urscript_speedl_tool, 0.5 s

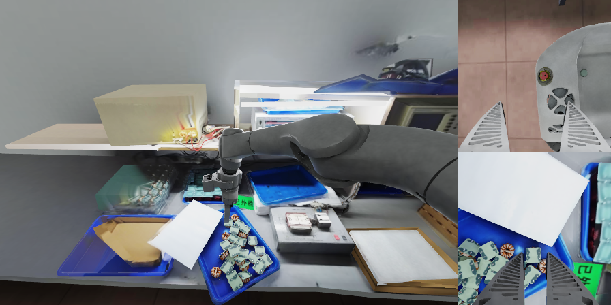R -11 610 542, -5 100 5, -2 -6 100, 43. L -247 905 41, -5 99 10, 100 6 -7, 119. Base. Camera 675, 0 50 87, 100 0 0

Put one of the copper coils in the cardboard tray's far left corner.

speedl(in_tool([-0.004, 0.003, 0.052, -0.01, 0.00, 0.00]), a=5) # right
rq_move(161) # right
speedl(in_tool([0.000, 0.000, 0.000, 0.00, 0.00, 0.00]), a=5) # left
rq_move(2) # left
set_base([0.000, 0.000, 0.000])
